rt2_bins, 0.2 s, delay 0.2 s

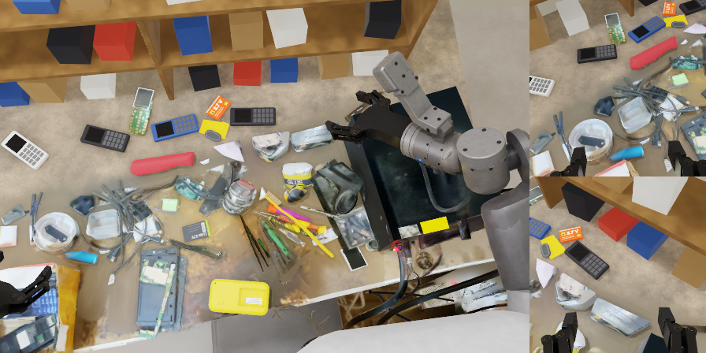R 473 -96 203, 64 52 -57, 63 -78 -1, 72. L 263 441 216, 76 -28 -59, -38 -92 -5, 72. Camera 132 83 931, 31 -3 -95, -11 -99 0

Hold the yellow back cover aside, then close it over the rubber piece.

0 97 172 115 123 131 153 0 128 128 128 128 128 128 0
